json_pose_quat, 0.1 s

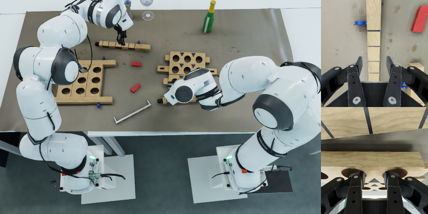R 389 -112 30, 59 -5 -81, 7 100 -1, 33. L 639 198 70, 0 0 -100, -99 11 0, 52. Camera -228 -16 1160, 39 1 -92, -1 -100 -2
{"right": {"position": [0.389, -0.112, 0.030], "rotation": [0.309, 0.034, 0.950, -0.015], "gripper": 0.033}, "left": {"position": [0.639, 0.198, 0.070], "rotation": [0.000, 0.667, -0.745, 0.001], "gripper": 0.052}}

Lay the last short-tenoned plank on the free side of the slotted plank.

{"right": {"position": [0.397, -0.112, 0.019], "rotation": [0.302, 0.036, 0.953, -0.017], "gripper": 0.000}}
